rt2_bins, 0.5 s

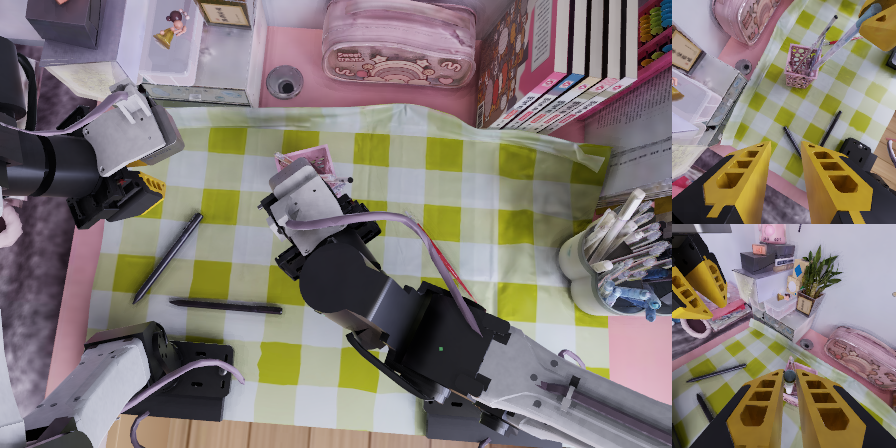R 204 49 227, 74 54 -39, 63 -77 13, 10. L 214 208 226, 24 -43 -87, -86 -50 1, 29. Camera 49 -8 801, 21 2 -98, 7 -100 0

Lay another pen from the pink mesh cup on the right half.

0 128 128 128 127 128 127 247 128 128 128 128 128 128 174
